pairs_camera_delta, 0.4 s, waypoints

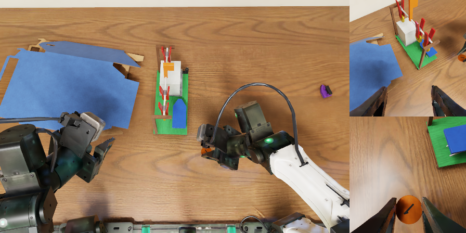R 89 95 815, -64 19 74, 21 -89 41, 29. L -159 42 625, 42 -43 80, 84 53 -16, 50. Camera 883, 0 -32 -95

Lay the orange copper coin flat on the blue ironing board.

R: position x=-1 y=-77 z=-16 rotation rx=+5.8 ry=-8.1 rz=-7.9 grip=-6 | L: position x=+3 y=+7 z=+5 rotation rx=-0.4 ry=+1.2 rz=+0.8 grip=-1
